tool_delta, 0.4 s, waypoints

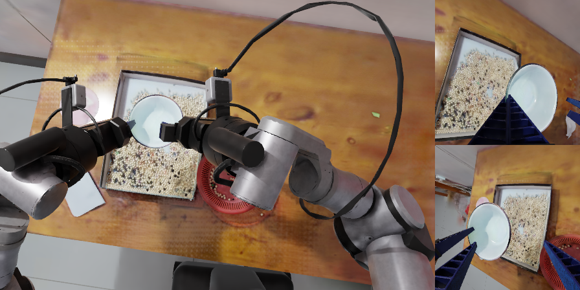R -60 751 173, -47 77 43, 87 49 7, 103. L -183 775 184, 38 75 53, 87 -49 7, 2. Camera 1002, 0 98 17, 100 0 0

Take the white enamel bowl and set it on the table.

R502500506501500500460 L500500500500500500498
